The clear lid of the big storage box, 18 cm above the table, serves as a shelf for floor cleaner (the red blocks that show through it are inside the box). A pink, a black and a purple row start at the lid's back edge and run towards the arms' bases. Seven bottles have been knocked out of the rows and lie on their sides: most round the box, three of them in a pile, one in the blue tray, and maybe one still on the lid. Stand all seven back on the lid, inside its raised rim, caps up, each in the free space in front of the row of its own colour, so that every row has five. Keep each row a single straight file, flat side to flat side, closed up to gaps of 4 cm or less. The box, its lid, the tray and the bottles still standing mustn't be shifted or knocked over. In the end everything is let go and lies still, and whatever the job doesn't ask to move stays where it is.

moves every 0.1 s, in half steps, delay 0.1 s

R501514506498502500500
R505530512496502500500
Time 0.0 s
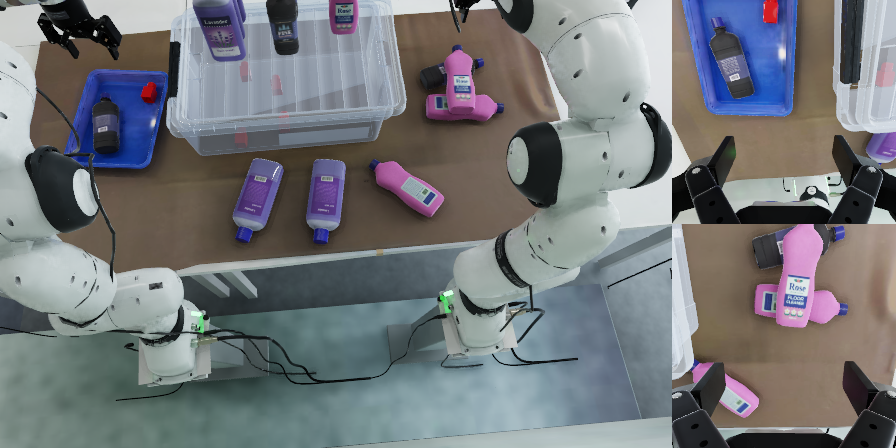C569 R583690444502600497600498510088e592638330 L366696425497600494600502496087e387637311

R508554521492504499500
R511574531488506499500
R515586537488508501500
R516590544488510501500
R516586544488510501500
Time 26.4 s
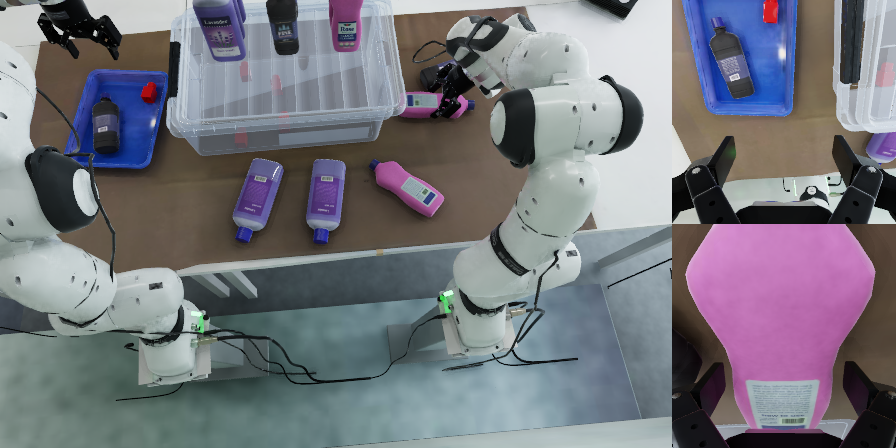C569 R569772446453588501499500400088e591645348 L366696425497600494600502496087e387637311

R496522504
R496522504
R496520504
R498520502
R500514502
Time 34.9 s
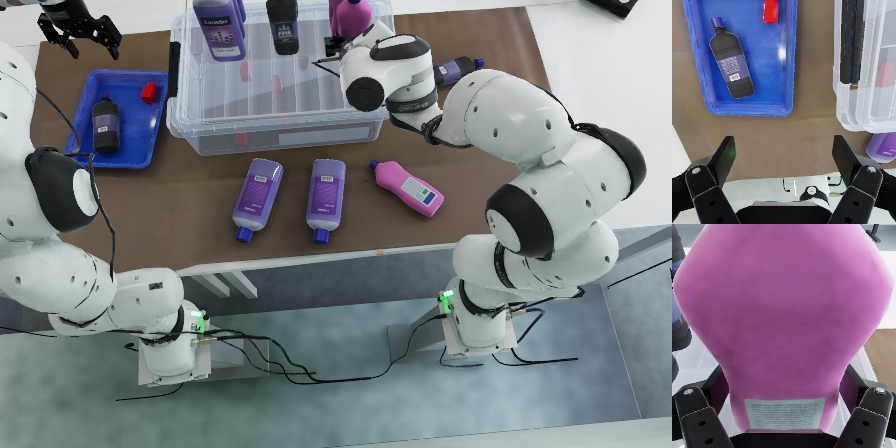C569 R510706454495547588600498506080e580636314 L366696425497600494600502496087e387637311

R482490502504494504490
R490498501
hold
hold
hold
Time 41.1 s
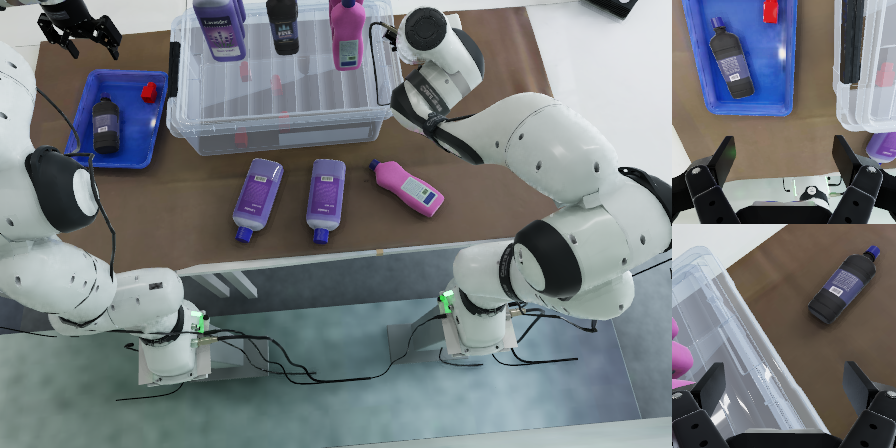C569 R549712442509583555583524450088e589635300 L366696425497600494600502496087e387637311

R555572563464526517500
R555572565464526517500
R557572565465526515500
R557572565465526515500
R557572565466526517500
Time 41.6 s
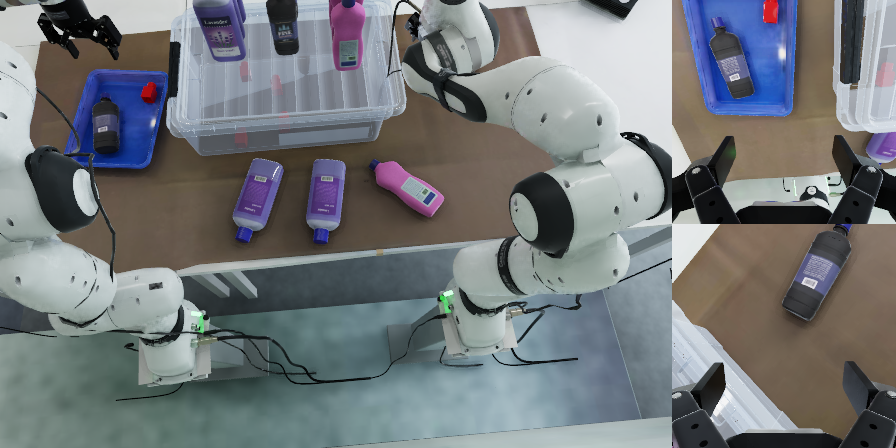C569 R561721452506592538570523433088e589635315 L366696425497600494600502496087e387637311

R555574565466526517500
R555574565466526517500
R551572561467524515500
R545570558467522515500
R539568554469520515500
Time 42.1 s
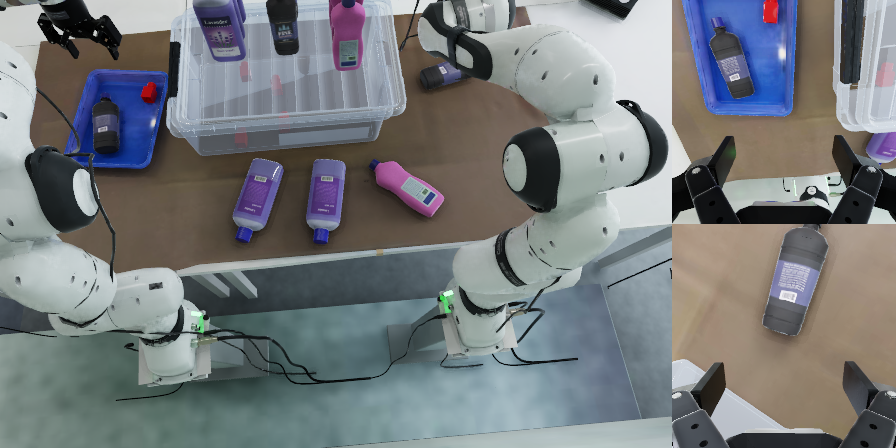C569 R573729461501598522555518418088e590638331 L366696425497600494600502496087e387637311

R536568551471520515500
R534566547471518513500
R530564543473518514500
R527562538473516514500
R525562536475516512500
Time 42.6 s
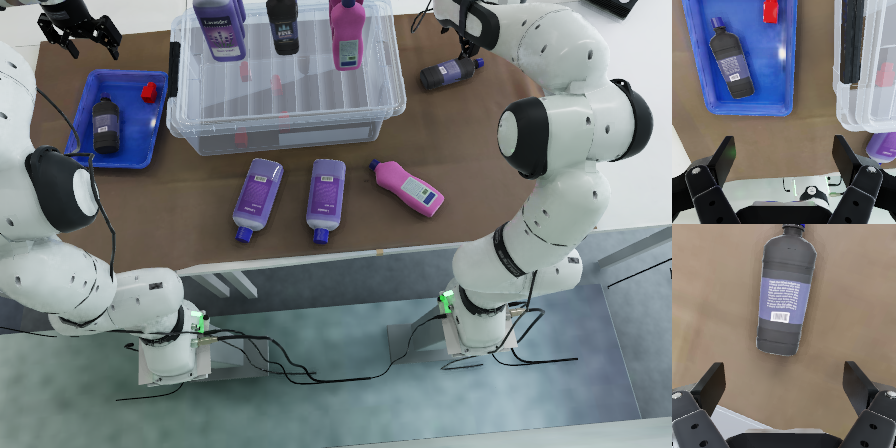C569 R580736468494599510543511410088e592644345 L366696425497600494600502496087e387637311

R521562532475516512500
R519562530475516512500
R519568530477516510500
R521574532481514508500
R516582525483510507500
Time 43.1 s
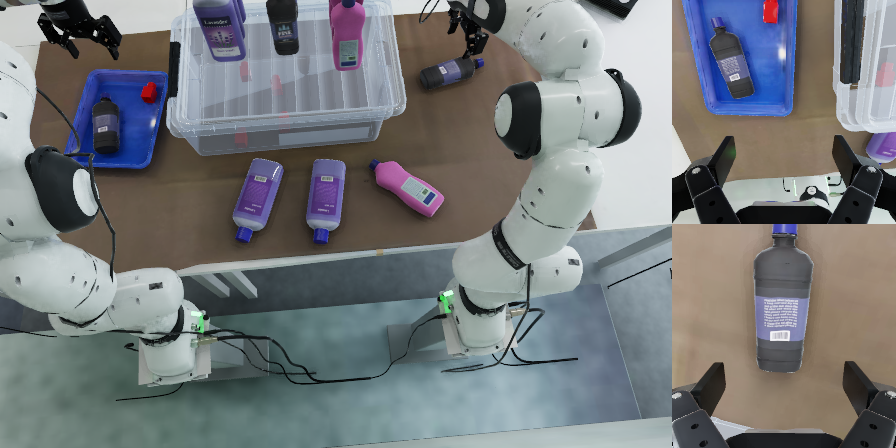C569 R586743474489599501536505407088e594650355 L366696425497600494600502496087e387637311

R509582517488508505500
R501578510488506503500
R497568508490504503500
R497558508494504501500
R497552508494504501500
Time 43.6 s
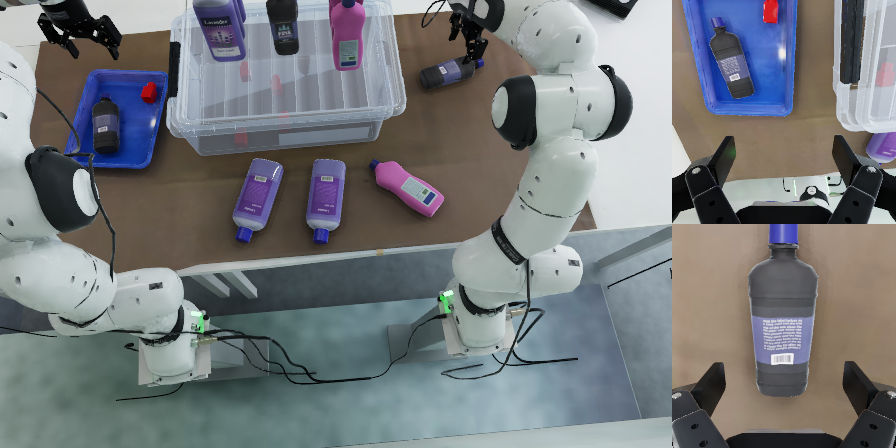C569 R587752475488599498534502406088e595654360 L366696425497600494600502496087e387637311

R496552504494504501500
R496552502494504501500
R494554501494504501500
R494554499494504501500
R494550499494502501500
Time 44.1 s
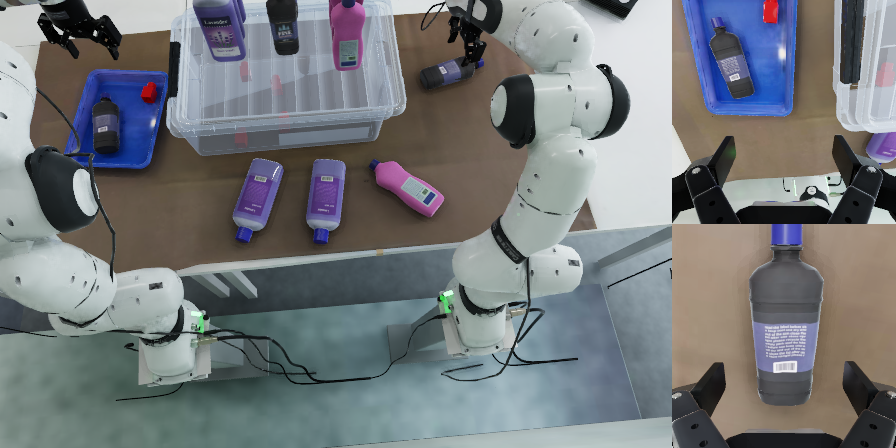C569 R588755476488599498533502406088e596655362 L366696425497600494600502496087e387637311

R492544497494502501500
R492538497494502501500
R492536497494502501500
R492536497494502501500
R492536497494502501500
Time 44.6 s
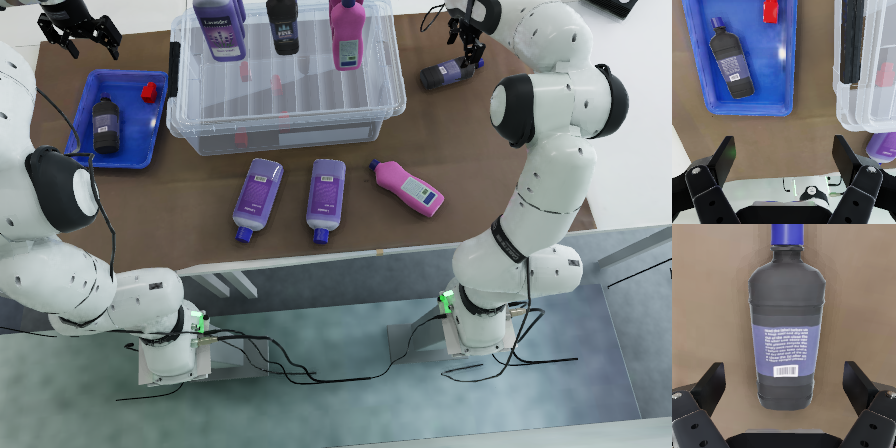C569 R588756476488599498533502406088e596656363 L366696425497600494600502496087e387637311

R494532497
R494522499
R496510504
R495498506
R498492504
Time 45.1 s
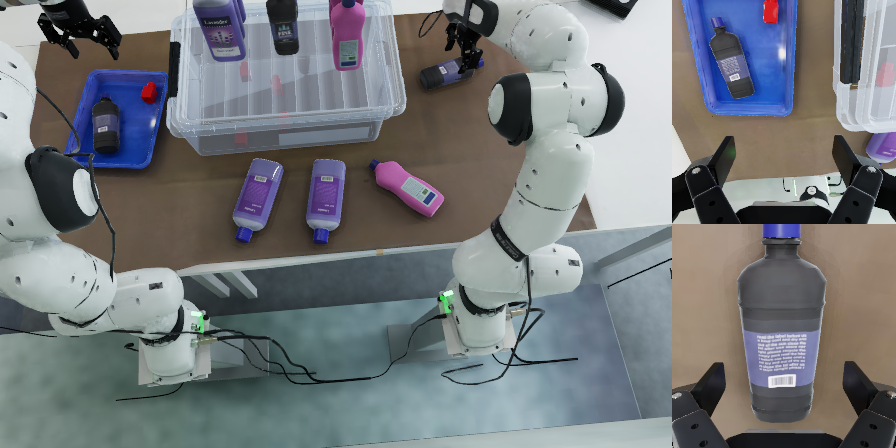C569 R587761476487599495533500406088e596657364 L366696425497600494600502496087e387637311

R500494502
hold
R500498496
R500500496
R500500496
R500500496
R500500496
R500500496
R500500496
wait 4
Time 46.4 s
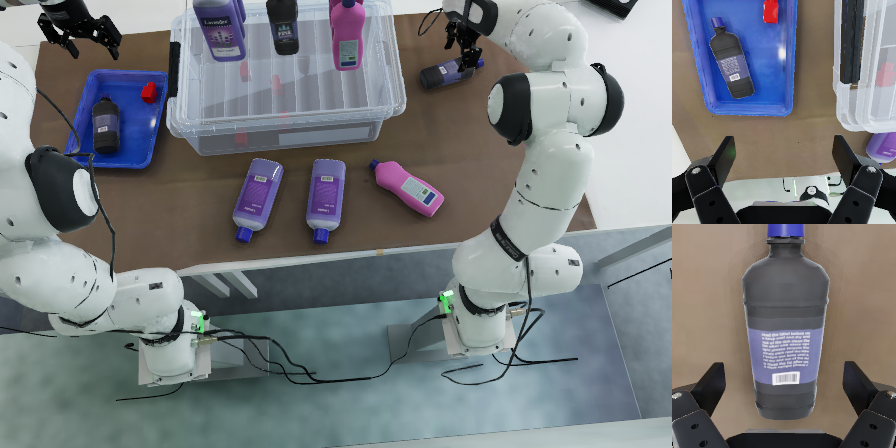C569 R587760476487599495533500405088e595658365 L366696425497600494600502496087e387637311

R500522498
R498542498
R498552498
R496558502
R496552504
R496544504
R496536504
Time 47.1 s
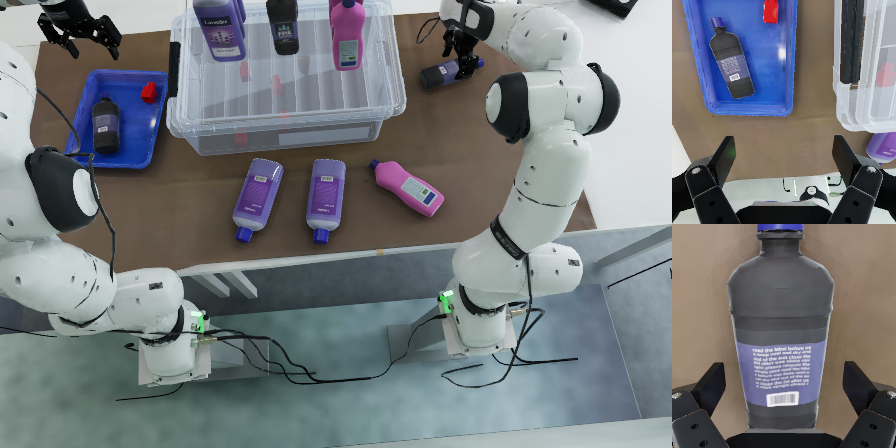C569 R586769475487599494532498405088e596660367 L366696425497600494600502496087e387637311

R496530504
R496526504
R496524504
R498524504
R498524504
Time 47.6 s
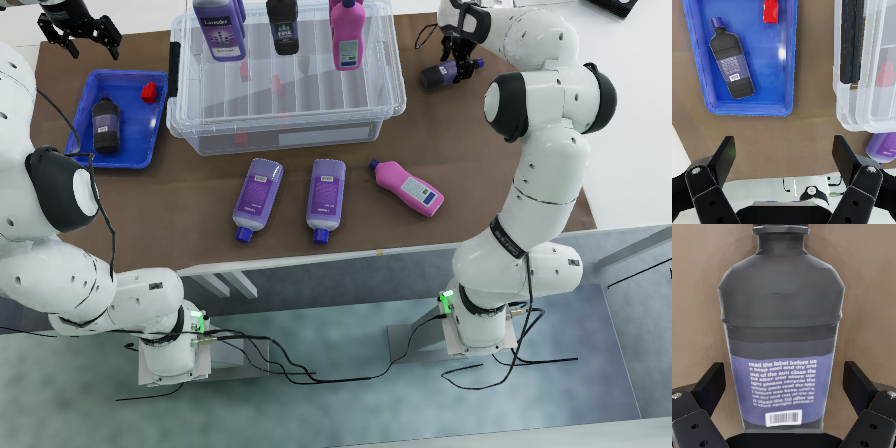C569 R586773475487599494532498405088e595661368 L366696425497600494600502496087e387637311

R498520504
R498514504
R498510504
R498508504
R498506502
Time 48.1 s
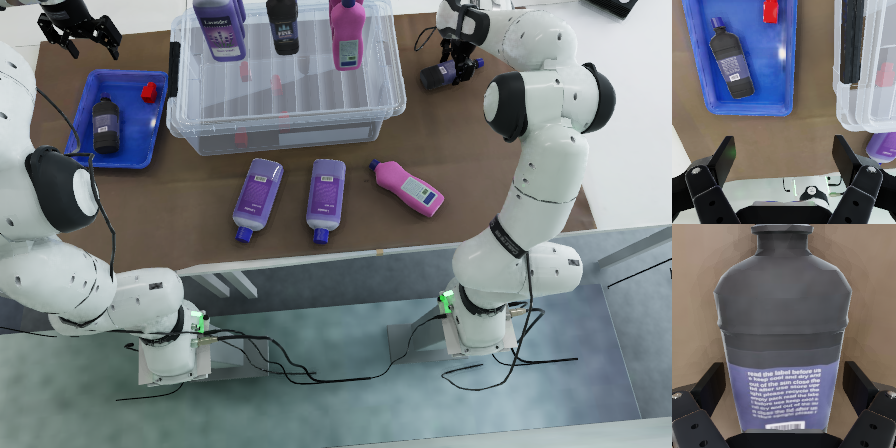C569 R586775476487599495532499405088e595662369 L366696425497600494600502496087e387637311

R498504500
hold
hold
hold
R502498498
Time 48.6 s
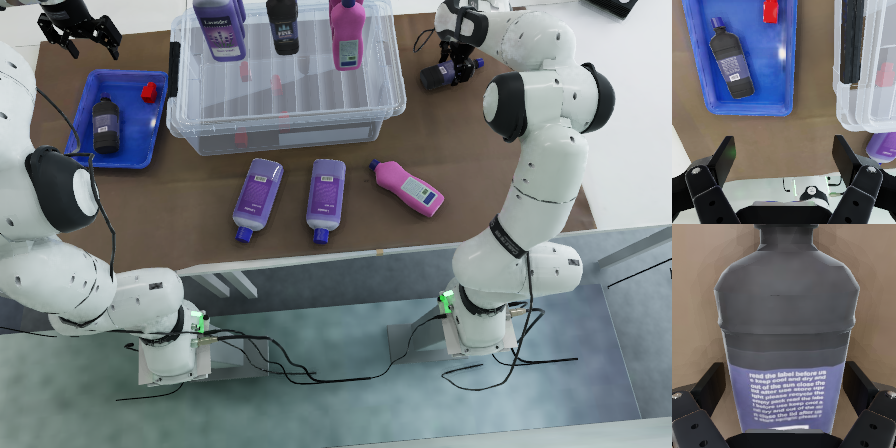C569 R585776476487599495532500405088e595662369 L366696425497600494600502496087e387637311

R502498498
R502498498
R502498498
R502498498
hold
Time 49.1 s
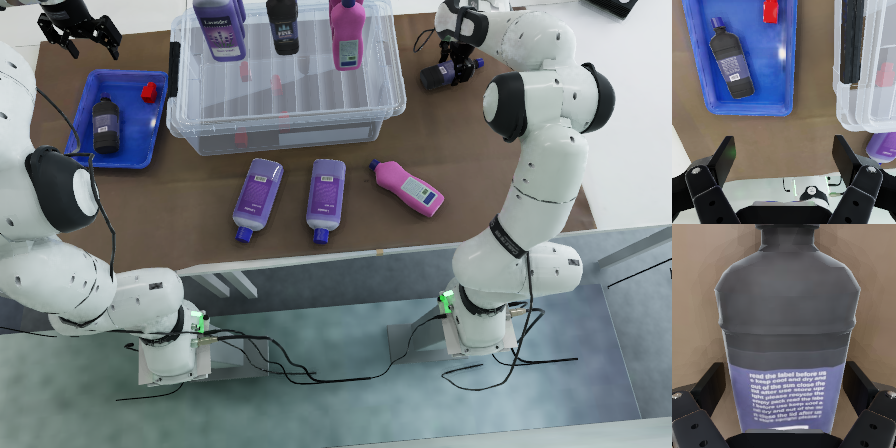C569 R586775476487599496533500405088e595662369 L366696425497600494600502496087e387637311

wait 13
R500500500500500500460
R500500500500500500460
R500500500500500500460
R500500500500500500460
R500500500500500500460
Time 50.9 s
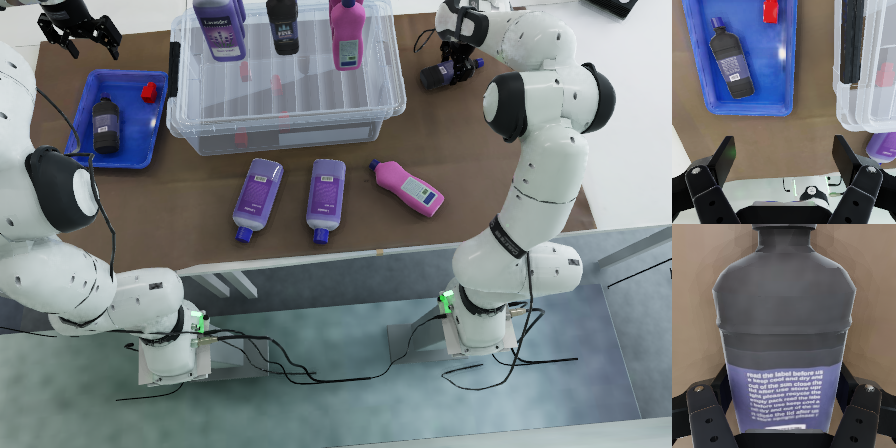C569 R586775476487599495533500405072e595662368 L366696425497600494600502496087e387637311

R500500500500500500460
R500500500500500500460
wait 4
R500470500
R500440500
R495394492
R490352481
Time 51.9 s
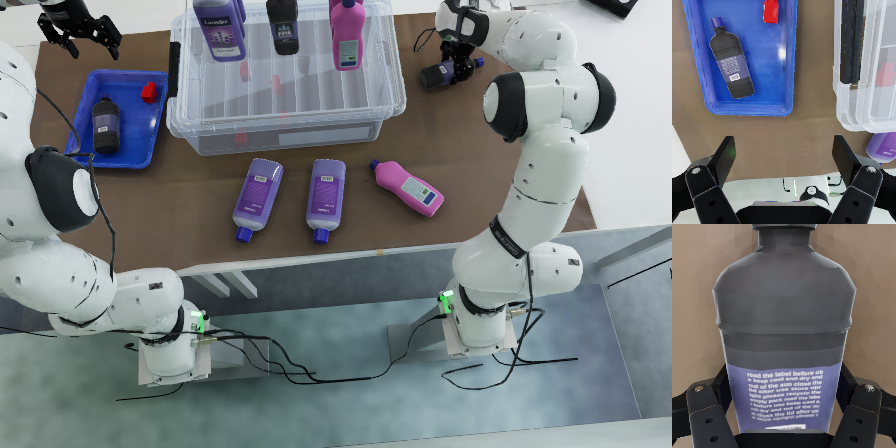C569 R586772475487599495533500406072e595659366 L366696425497600494600502496087e387637311

R477326464
R479362470
R472368457
R465378443
R456372430
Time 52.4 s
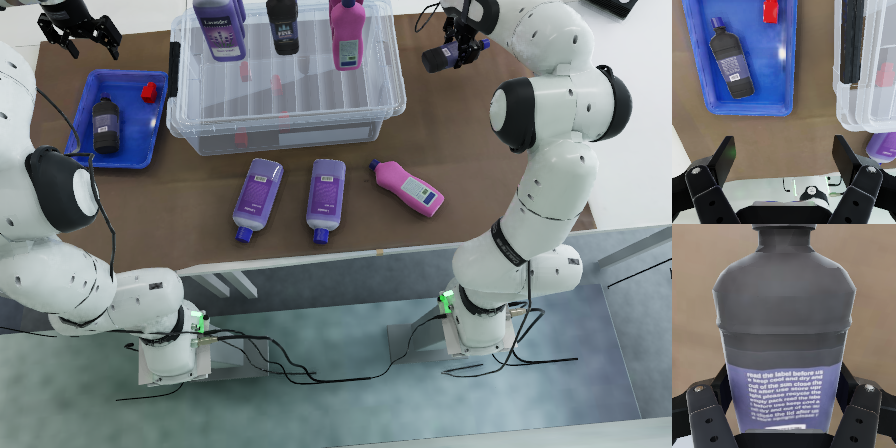C569 R581748470487599496535501406072e593650355 L366696425497600494600502496087e387637311

R443364419500506500490
R433358412500506500490
R427372413500506500490
R423386415
R426410427
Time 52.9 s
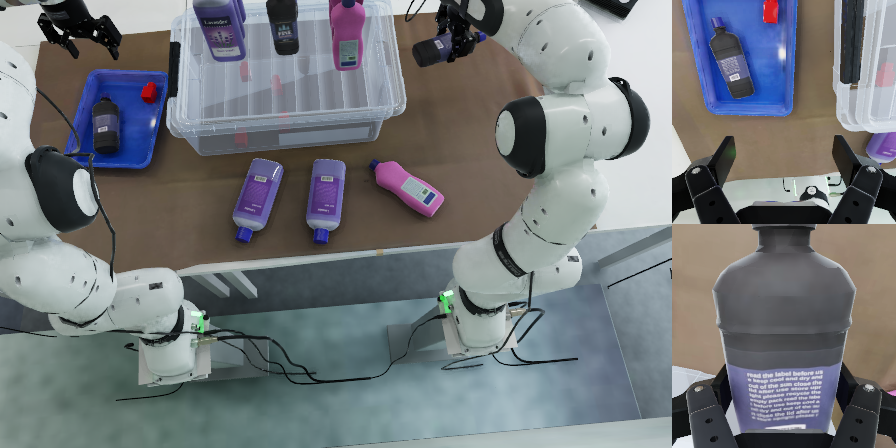C569 R568726455486599495535500406072e591642341 L366696425497600494600502496087e387637311

R429426438
R434438446509500493490
R436442452515494489490
R438444454528488480490
R443444459536482473490
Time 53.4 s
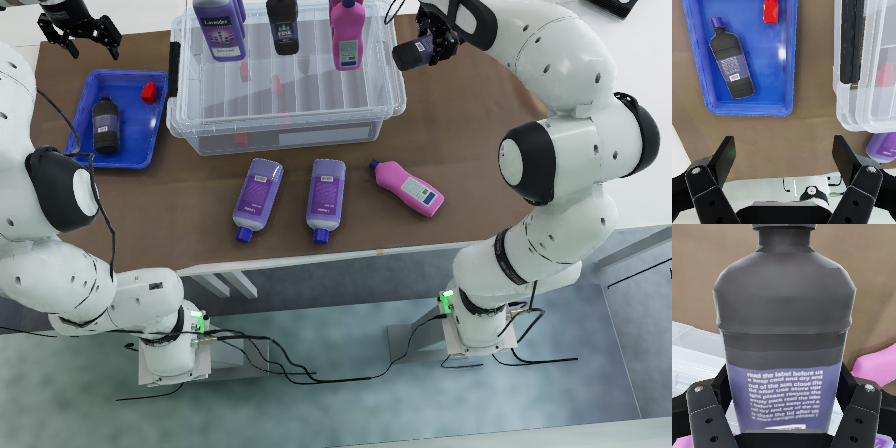C569 R553717445487599498539503408072e589638328 L366696425497600494600502496087e387637311

R445444459543478468490
R445444459547478468490
R447444461549476468490
R447444465549476468490
R447444467549476468490
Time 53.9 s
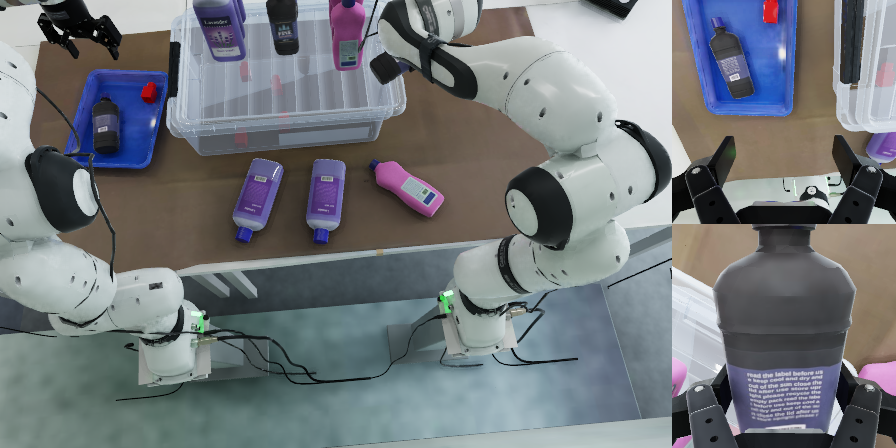C569 R539711436502598522556517419072e588635313 L366696425497600494600502496087e387637311

R442442471551476470490
R438440476551476470490
R436438478551474470490
R431436484551474470490
R427434490553474472490
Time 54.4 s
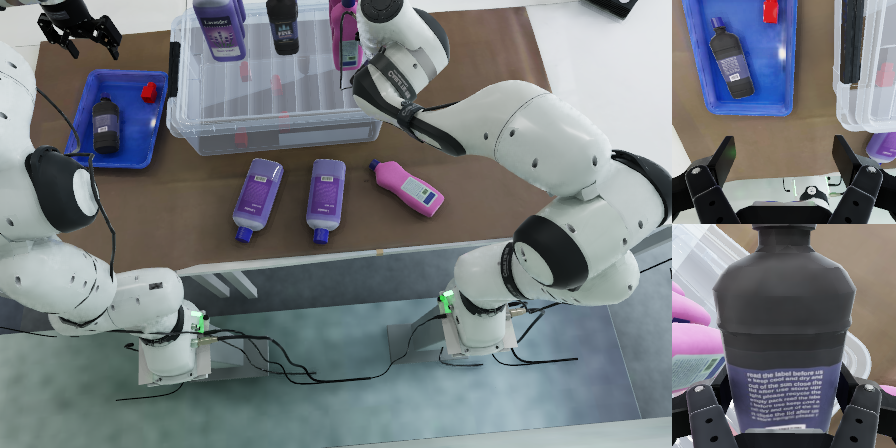C569 R525707428512588547574524437072e587635301 L366696425497600494600502496087e387637311

R422434497553474472490
R419434503552474474490
R415434513552472474490
R412432522554472475490
R411434534554472477490
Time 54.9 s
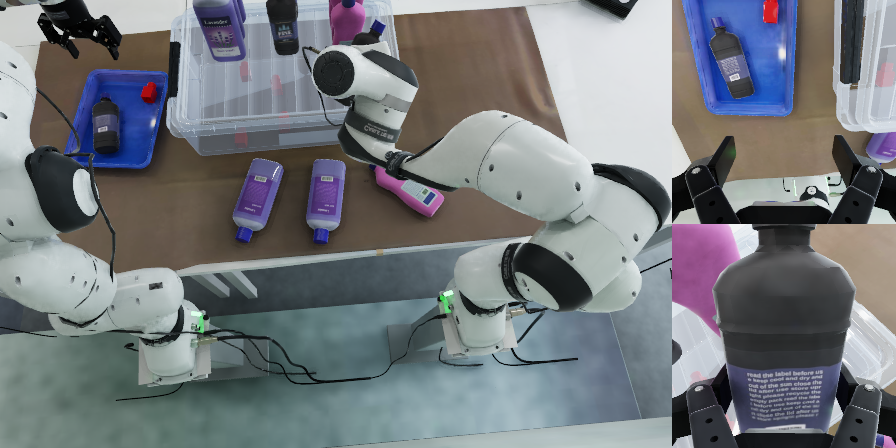C569 R510703424514570570588524459072e584636297 L366696425497600494600502496087e387637311

R406438544552472476490
R399446553548472478490
R394452561546472480490
R390452569544472484490
R391450573541474486490
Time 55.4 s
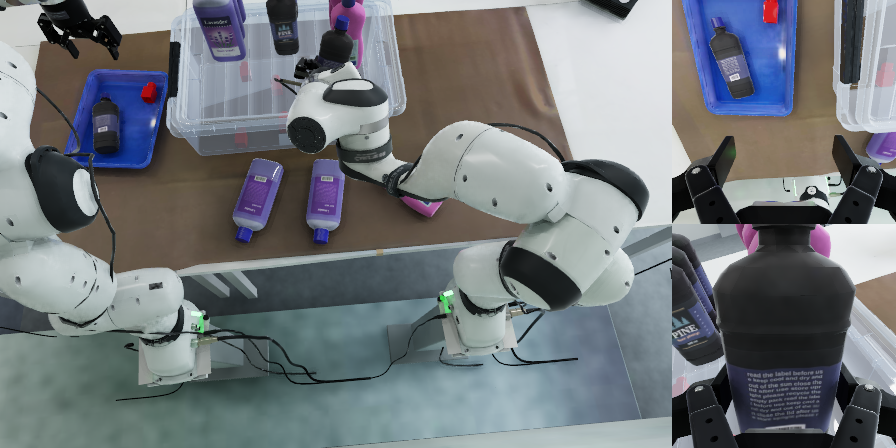C569 R495701427509546588597514483072e580636301 L366696425497600494600502496087e387637311

R397448573539476487490
R399446573539476489490
R403448574539476491490
R407450572539478493490
R415454571534482497490
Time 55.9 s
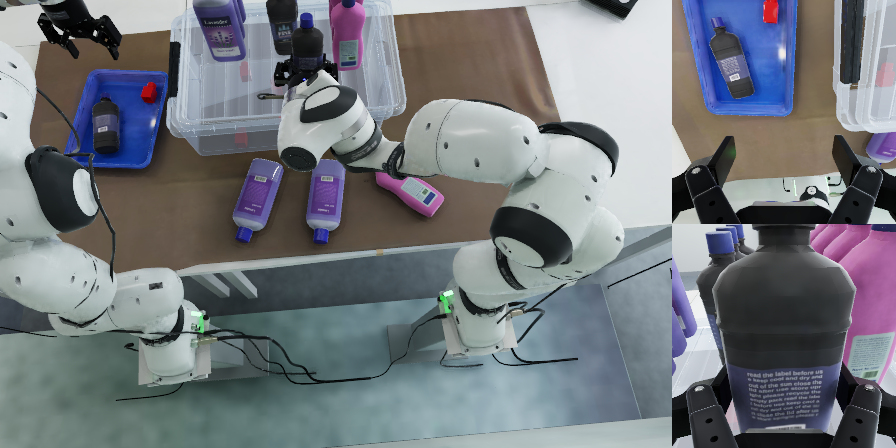C569 R482702434499527596600500501072e577637316 L366696425497600494600502496087e387637311

R420456569532484499490
R424458566524490504490
R426460564517494510490
R436466563515496513490
R446468564513498513490
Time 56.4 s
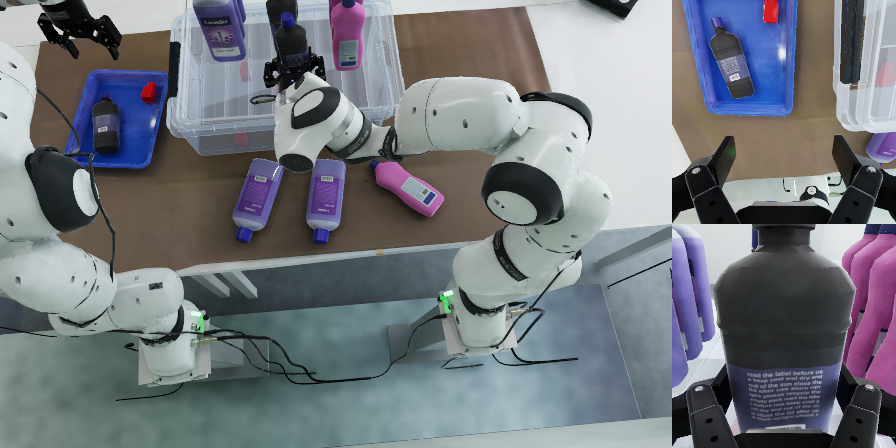C569 R474706441493520598600495508072e575640331 L366696425497600494600502496087e387637311

R456470562513500513490
R465460555513500513490
R470458550513500513490
R472454546515500513490
R472452544515500511490
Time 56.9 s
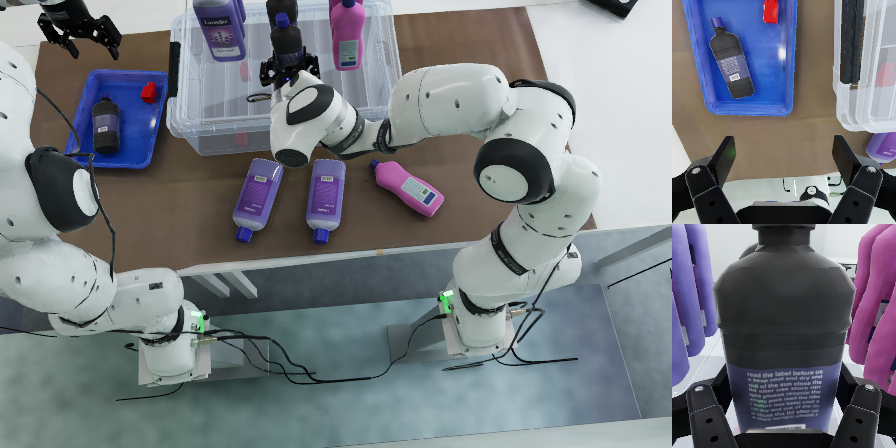C569 R472711446493521598600495508072e574643339 L366696425497600494600502496087e387637311

R472452542515500513490
R472452540515500513490
R474456542515500513490
R476462542513500513490
R476462540513500513490
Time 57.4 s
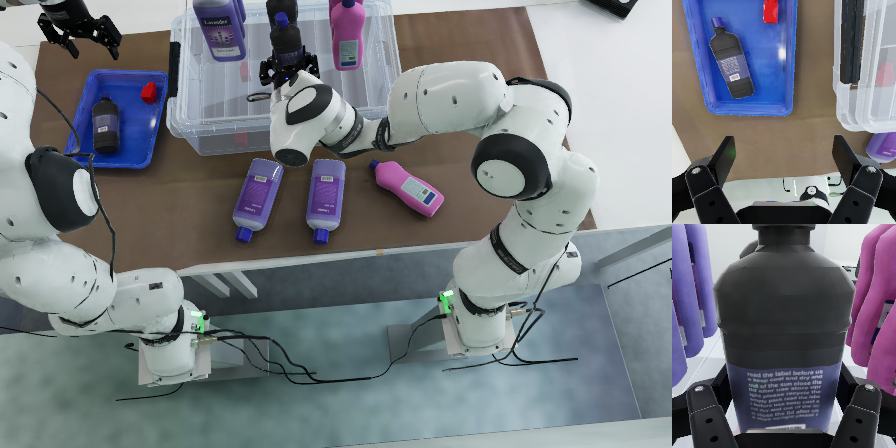C569 R471712447493519598599494508072e574644341 L366696425497600494600502496087e387637311

R477462538511500513490
R479462538511500513490
R479462536511500513490
R479462536511500513490
R479462536511500513490
R479462532511500511490
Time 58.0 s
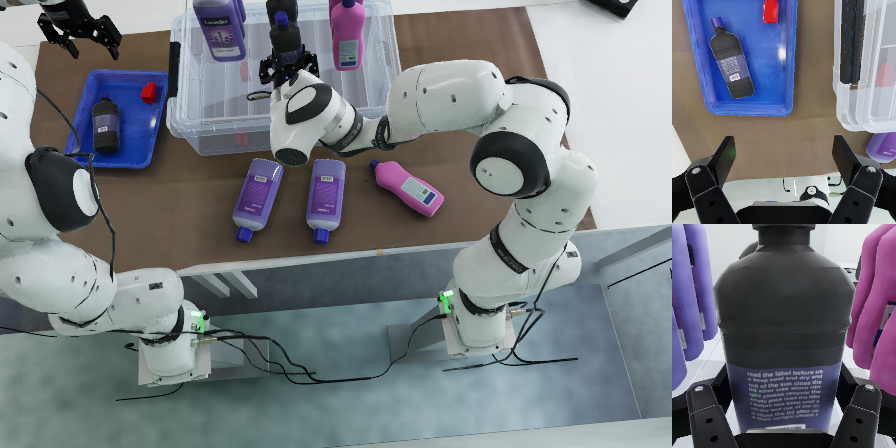C569 R471711449492518598600496508072e573645342 L366696425497600494600502496087e387637311

R482464523509500509490
R487470511506500505490
R492478499
R497484494
R501492492
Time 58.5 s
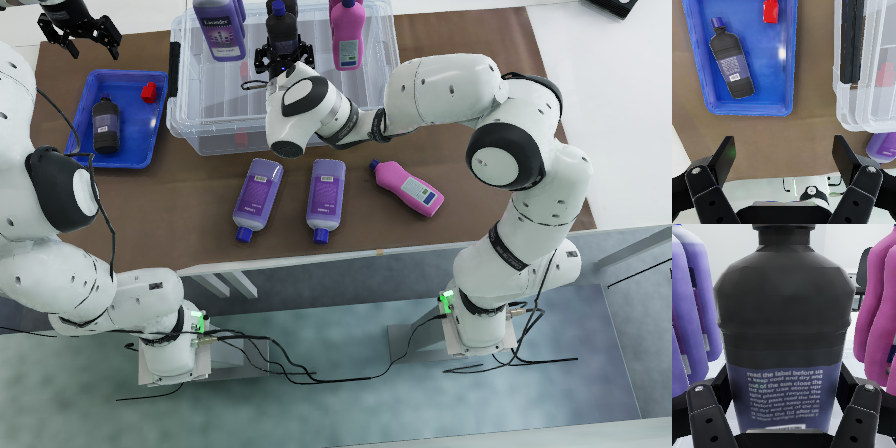C569 R468707453492514599600500508072e573647346 L366696425497600494600502496087e387637311

R505496492
R507496495
R508496497
R508496497
R508504503
R507510511
R507518511
R507526509
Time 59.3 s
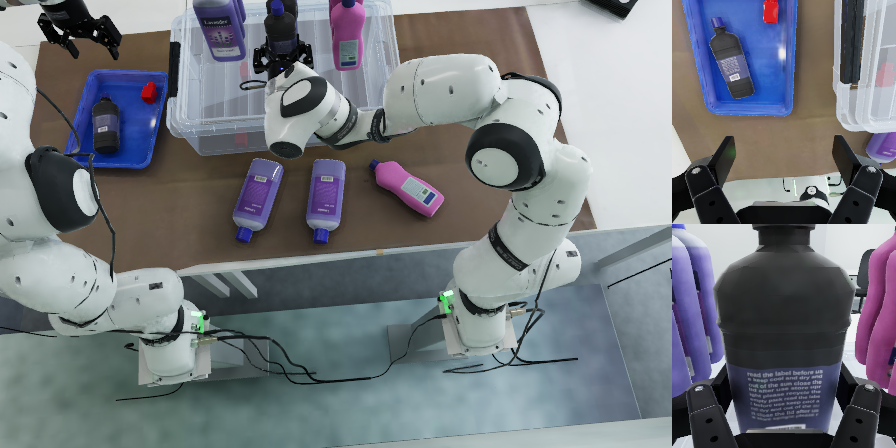C569 R468707453492514599600500508072e572647346 L366696425497600494600502496087e387637311

R505528507
R501530506
R499530506
R497530508
R497530508
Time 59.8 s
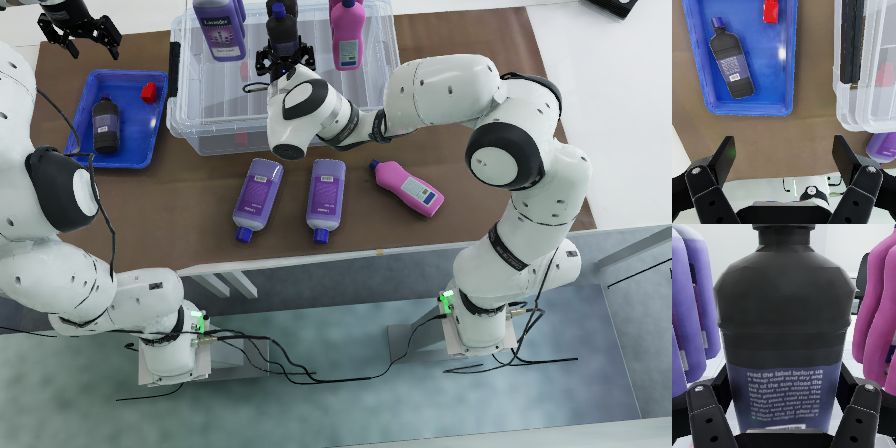C569 R469709453492513599600498508072e572647346 L366696425497600494600502496087e387637311

R497530508
R497530506
R497526506
R496522504
R496518504
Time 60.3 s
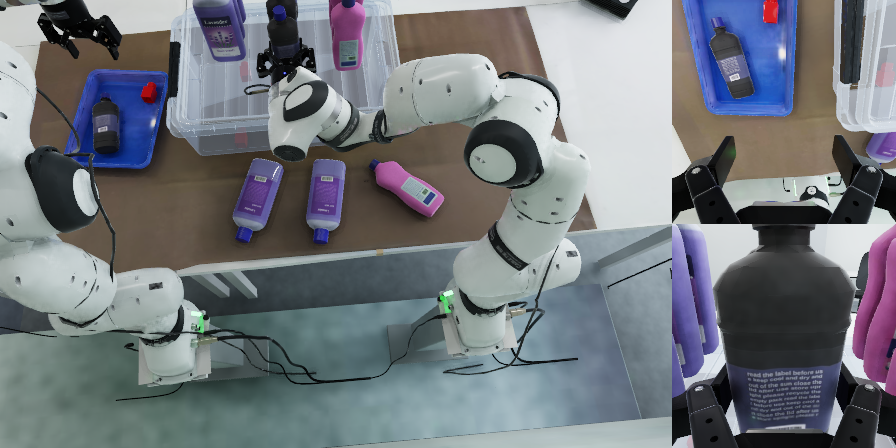C569 R469711453492513599600498508072e572648347 L366696425497600494600502496087e387637311

R496518504
R496518504
R496518504
R496518504
R496518504
R496518504
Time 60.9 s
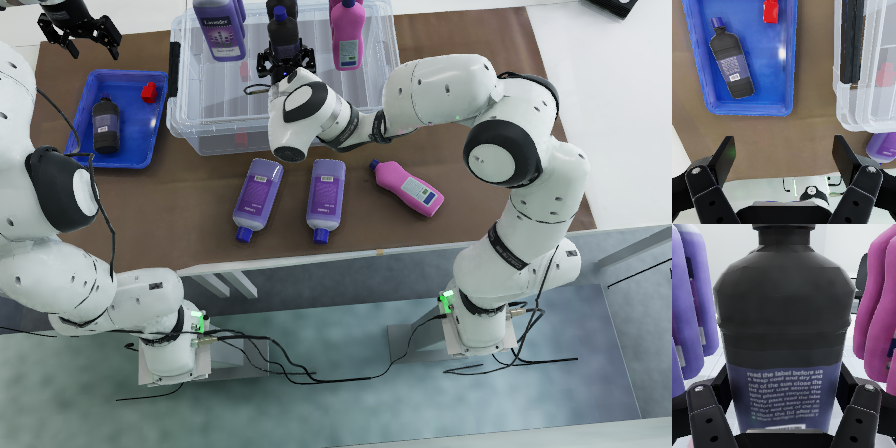C569 R469711453492512599600499508072e572648347 L366696425497600494600502496087e387637311

R496518504
R496518504
R496516504
R496516502
R496516502
R496516500
R496516500
R496516500
R496516500496498500517
R496516500496498500517
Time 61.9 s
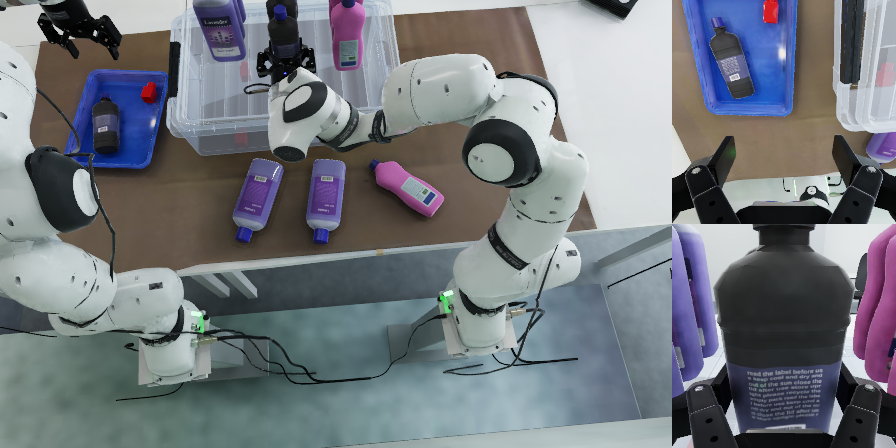C569 R469711454492512599600499508072e572649348 L366696425497600494600502496087e387637311

R496516500496498500517
R496516500496498502514
R498506500
R498494500
R500488500
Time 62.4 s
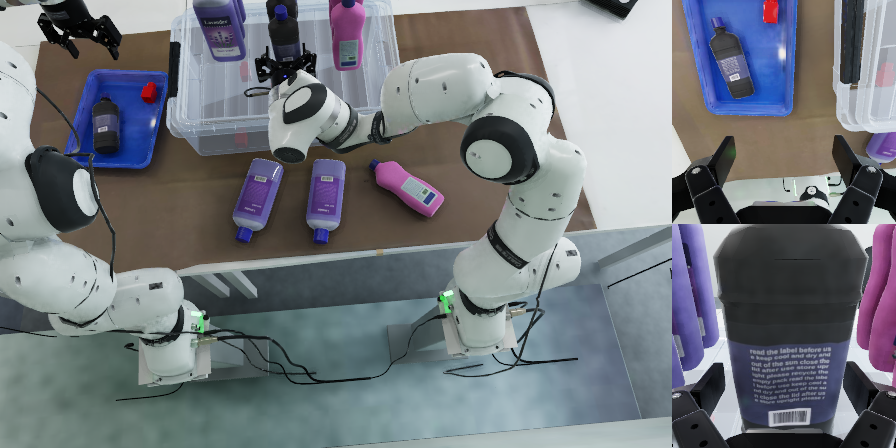C569 R468715454492514599600500508088e571649349 L366696425497600494600502496087e387637311

R502488498
R504490498
R504492496
R506494497
R507474487 L490514503496498500500
R508452477 L479528506494496499500
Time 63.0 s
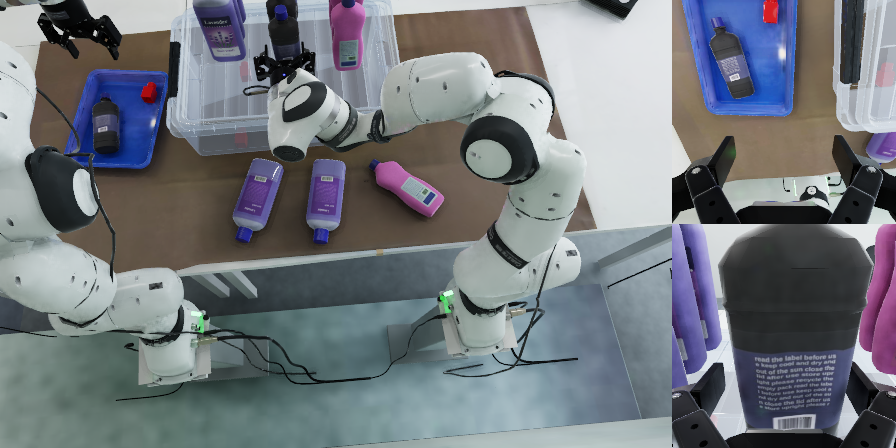C569 R468714454491514599600501509088e572649348 L366696425497600494600502496087e387637312

R514434457 L467544509490494499500
R524426438 L457556512486492499500
R530430428496504496500 L455556514486492499500
R551442424493504493500 L448560518484490499500
R569452426489504493500 L442562521482490498500
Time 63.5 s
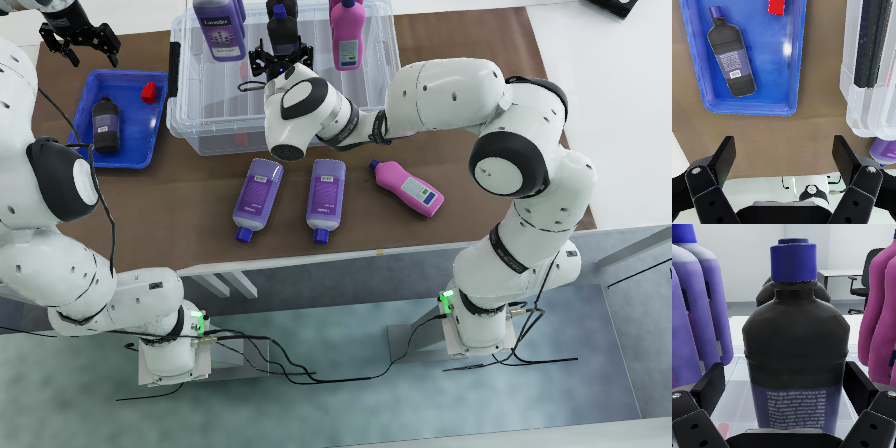C569 R467702447489514598599503510088e574643337 L360705426499599488600501499087e385639318

R590464436483504492500 L436568522480490498500
R605470443481504492500 L434572524480488498500
R615474450481504490500 L432574524480488498500
R620476456481506492500 L434572524478488498500
R624480463481506492500 L434572522478488498500
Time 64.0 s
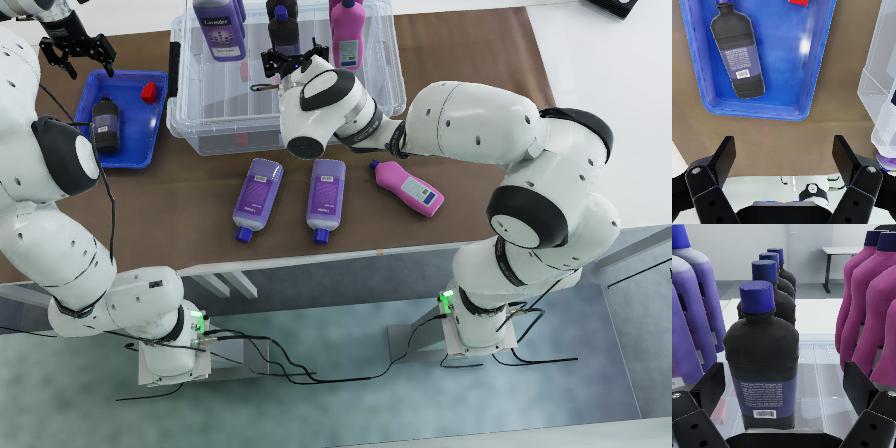C569 R479695438488528595599502512088e578637316 L350719428502597477600499506087e380645329

R621482466480506494500 L434570522478488500500
R619486470480506494500 L436572522480488500500
R617488472480504494500 L436572522480488500500
R613492472480504494500 L438570519480488500500
R609494473480504496500 L442568517480488500500
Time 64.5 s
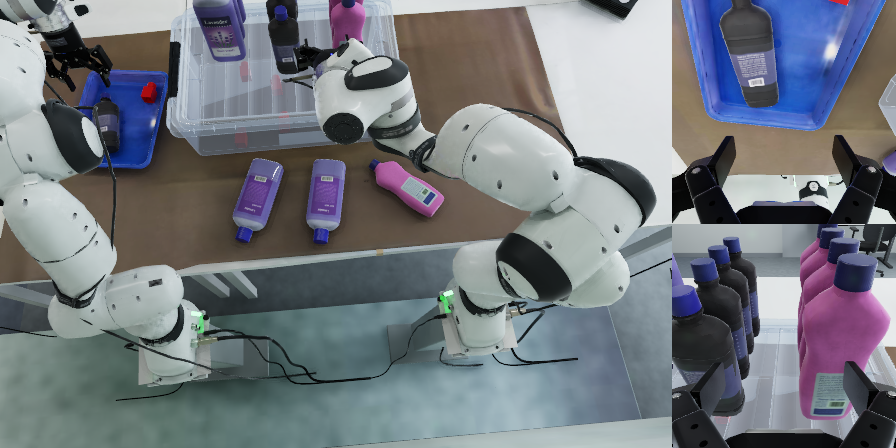C569 R498691436489540591599501512088e582636298 L340734431506594465599498512087e374655342

R607496473478504496500 L446564515482488500500
R605498473478502496500 L451562514482488500500
R605500473478502496500 L455566510484490501500
R605504473476500498500 L455570506486490501500
R603506473476500498500 L466578501490492501500
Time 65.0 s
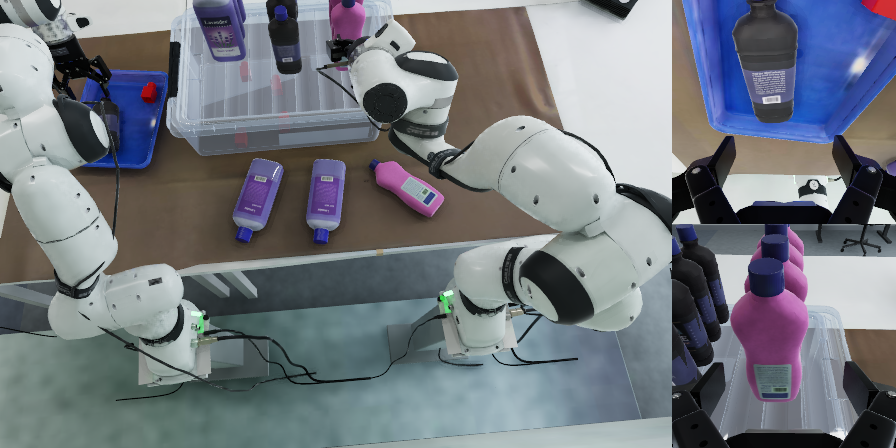C569 R517688435491551586599501511088e591637290 L334747432509590457599498517087e369666352

R601508473476500498500 L474582496492492501500
R601510471476500496500 L483568492496494504500
R601512471474500496500 L487554493498496504500
R599514469472500496500 L489532491
R597514468472500496500 L489516491
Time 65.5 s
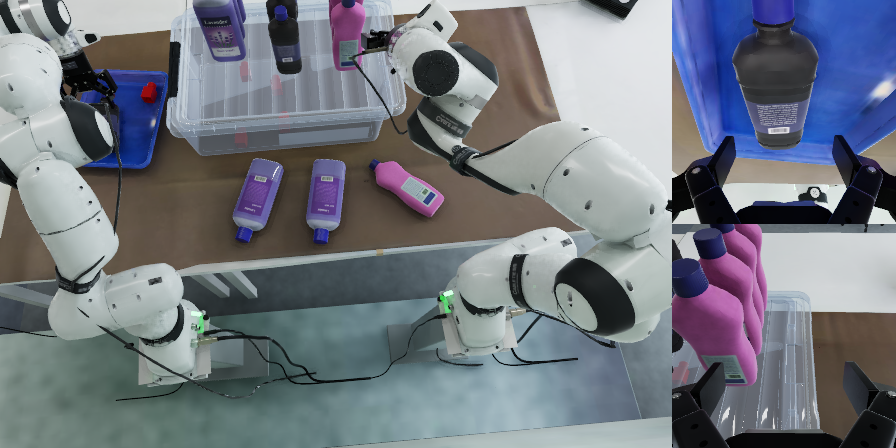C569 R535685434490561579599502511088e603639286 L332759431510588453598498519087e367671356

R595516468472498496500 L489508493
R593516468472498498500 L489504493
R591516468470496497500 L489504493
R589516468470496497500 L489504493
R585512469470496497500 L489504493
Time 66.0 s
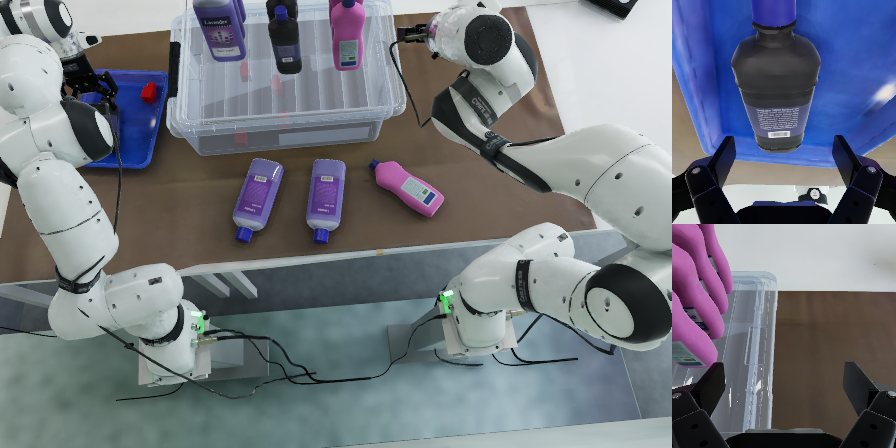C569 R554685433492570570600501510088e613641283 L331759431510588453598499519087e367671356

R581508471470496497500 L493502493
R579506473470494499500 L496500496
R573506474472494500500 L498498496
R548508476476492500500 L500496498
R536510477478492500500 L502496498
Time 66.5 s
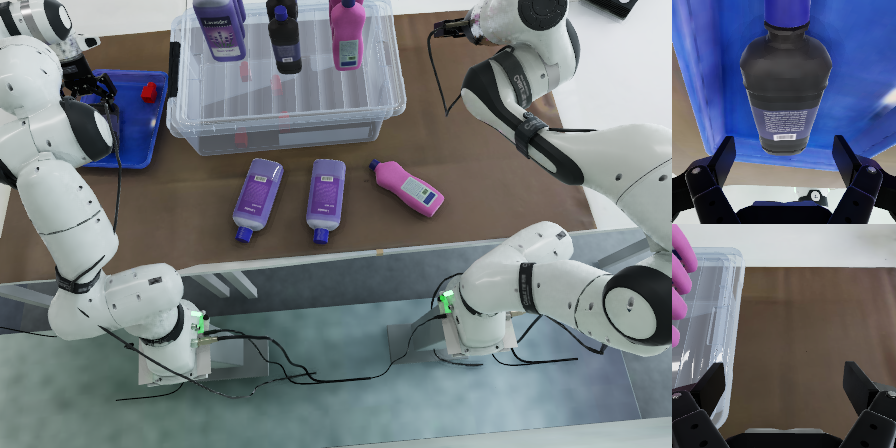C569 R572683432494579561600501509088e618643281 L330760431509588453598500520087e367671356

R526510476480492500500 L502496498
R524510476480494502500 L502496498
R520510478482494502500
R514510477484492503500
R508510479484492503500
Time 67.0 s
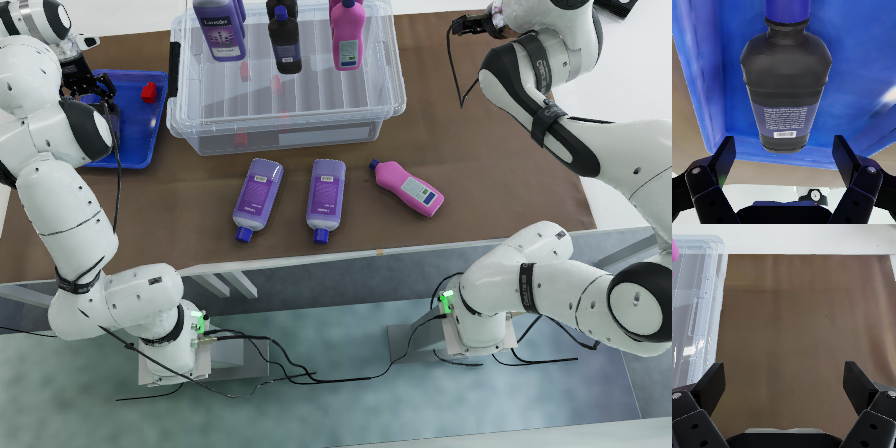C569 R579683432495582557600501508088e620644282 L330760430509588453598500520087e367671355

R504512476486492503500
R502510478486492503500
R502512478486492503500
R502512478486492503500
R496512478486492503500
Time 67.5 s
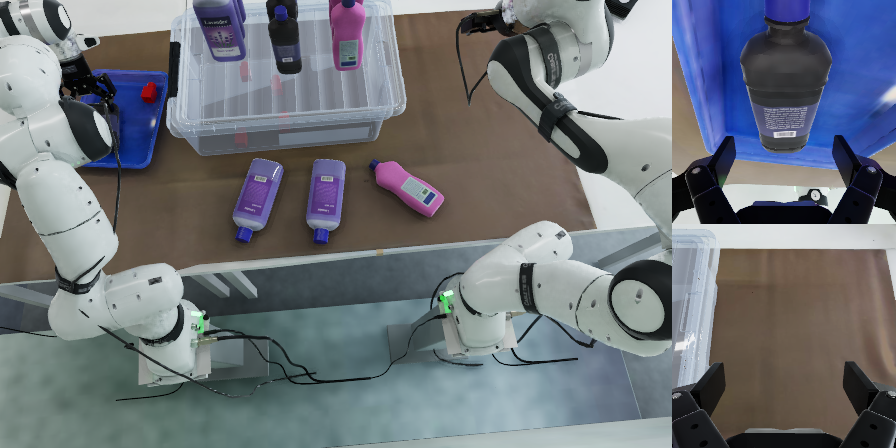C569 R583683431495584554600501508088e620644282 L330760430509588453598500520087e367671355

R490512479488492503500
R484512479488492503500
R482512478490492503500
R482512480490492503500
R484512480490492503500
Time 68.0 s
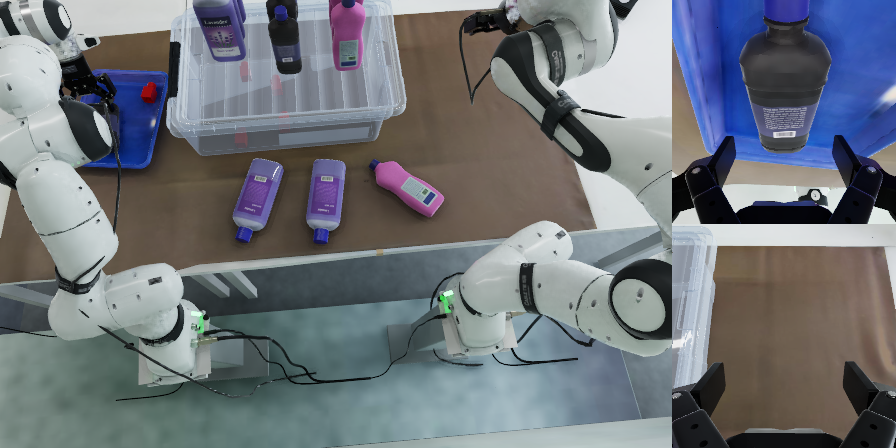C569 R584683431494585553600501509088e621644282 L331760430509588453598500520087e367671355

R487510483492494503500
R493506489494496501500
R497502494
hold
hold
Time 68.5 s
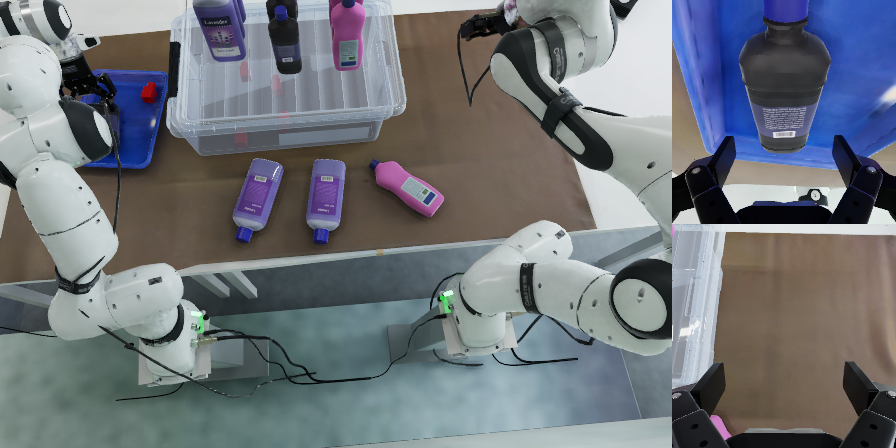C569 R582684429492587549599503512088e621644282 L331760430509588453598500520087e367671355

hold
hold
L500524496
L503542490
L503552488
L503552484
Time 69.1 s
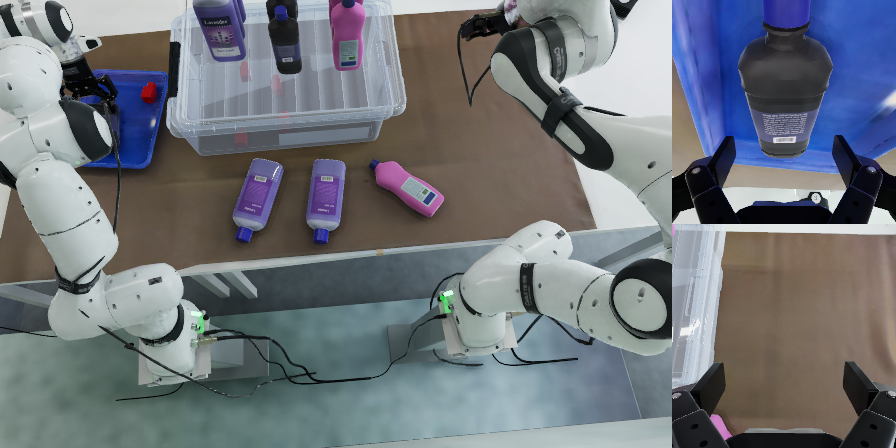C569 R582684429492587549599503512088e621644282 L331763430509588454598500520087e367671355

L503546486
L503538488
L503532490
L503526492
L501524492
